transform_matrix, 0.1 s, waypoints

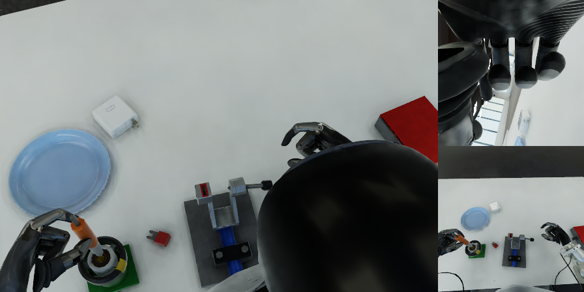R 263 -102 114, 7 100 6, -100 7 0, 26, tips -5 -71 136, -6 -111 134, 5 -76 88, 19 -80 85, 30 -85 75. L 195 205 174, 15 -97 -17, 99 16 -2, 16, tips -1 80 133, -3 110 133, 7 79 84, 22 81 85, 36 82 77. Camera -32 94 714, 48 -14 -86, -27 -96 0
right matrix: 0.000 -0.998 0.066 0.263 0.059 0.066 0.996 -0.102 -0.998 0.004 0.059 0.114; gripper: 0.026; thumb: -0.005 -0.071 0.136; index: -0.006 -0.111 0.134; middle: 0.005 -0.076 0.088; ring: 0.019 -0.080 0.085; little: 0.030 -0.085 0.075
left matrix: -0.045 0.987 0.153 0.195 0.163 0.158 -0.974 0.205 -0.986 -0.019 -0.168 0.174; gripper: 0.016; thumb: -0.001 0.080 0.133; index: -0.003 0.110 0.133; middle: 0.007 0.079 0.084; ring: 0.022 0.081 0.085; little: 0.036 0.082 0.077

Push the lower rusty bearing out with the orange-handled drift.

right matrix: -0.003 -0.998 0.065 0.263 0.060 0.065 0.996 -0.102 -0.998 0.007 0.059 0.113; gripper: 0.030; thumb: -0.005 -0.072 0.135; index: -0.006 -0.110 0.133
left matrix: -0.056 0.986 0.160 0.194 0.146 0.166 -0.975 0.206 -0.988 -0.031 -0.153 0.174; gripper: 0.000
